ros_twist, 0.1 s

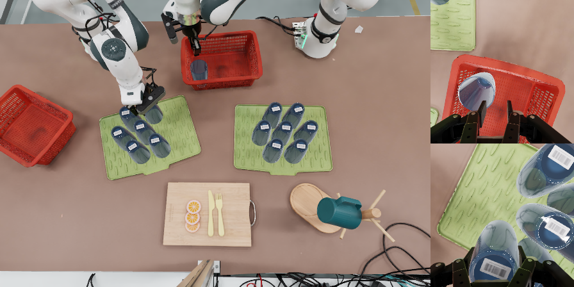R 383 -237 116, -1 2 -100, 74 -67 -2, 68. L 152 -49 183, -3 0 -100, -94 -33 3, 36. Camera 891 64 1040, -35 -3 -93, 0 100 -3

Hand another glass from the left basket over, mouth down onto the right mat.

right_twist: {linear: {x: 0.000, y: 0.000, z: 0.000}, angular: {x: 0.00, y: 0.00, z: 0.00}}
right_gripper: {position: 0.027}
left_twist: {linear: {x: 0.000, y: 0.000, z: 0.000}, angular: {x: 0.00, y: 0.00, z: 0.00}}
left_gripper: {position: 0.036}
